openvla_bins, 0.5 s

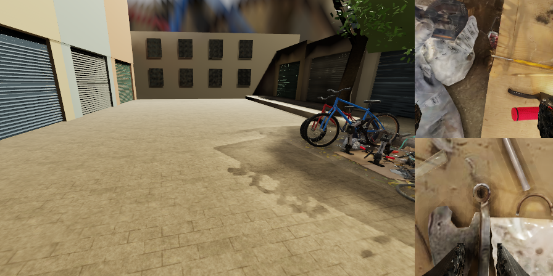R 2840 273 3008, 39 81 44, 32 33 -89, 27. L 2588 -73 3186, 45 83 34, 19 28 -94, 94. Camera 1131, 0 -96 -28

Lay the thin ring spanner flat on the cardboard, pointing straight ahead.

129 141 132 128 128 127 74 128 128 128 128 128 128 255
